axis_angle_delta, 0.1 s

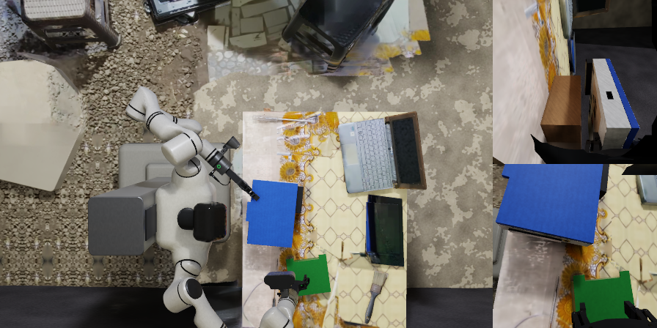R 360 -237 141, 22 18 -96, 97 9 24, 61. L 217 52 107, 73 -68 -3, 2 -2 100, 35. Camera 201 215 1998, -1 -3 -100, 100 0 -1

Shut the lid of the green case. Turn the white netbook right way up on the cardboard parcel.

right position: 0.0 0.0 0.0; rotation: 0.41 -0.67 -0.61 0.1; gripper: 6.2
left position: 0.1 -0.3 0.1; rotation: -0.68 -0.65 0.32 1.2; gripper: 2.1
